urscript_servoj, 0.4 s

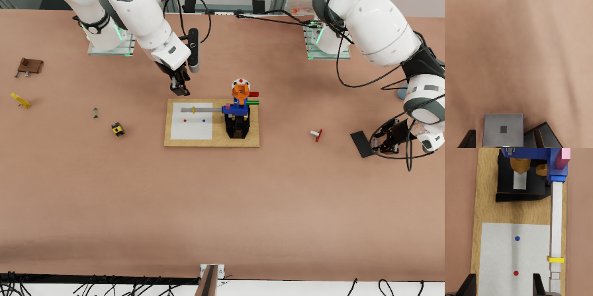R joints 19 3 26 -124 10 136 -55, 395 -96 255, 0 22 -98, 100 4 1, 55. L joints 131 -60 -112 -123 -76 112 -13, 498 648 23, -3 -17 -98, 97 -24 1, 56. Camera 840 27 936, -32 0 -95, -1 100 0
servoj([0.3365, 0.0543, 0.4488, -2.1683, 0.1693, 2.3658, -0.9539]) # right
rq_move(95) # right
servoj([2.2873, -1.0469, -1.9491, -2.1492, -1.3282, 1.9475, -0.2220]) # left
rq_move(93) # left

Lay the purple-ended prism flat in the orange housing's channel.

servoj([0.3083, -0.0570, 0.4268, -2.3018, 0.0407, 2.2984, -0.9245]) # right
rq_move(94) # right
servoj([2.2897, -1.0443, -1.9513, -2.1478, -1.3201, 1.9478, -0.2249]) # left
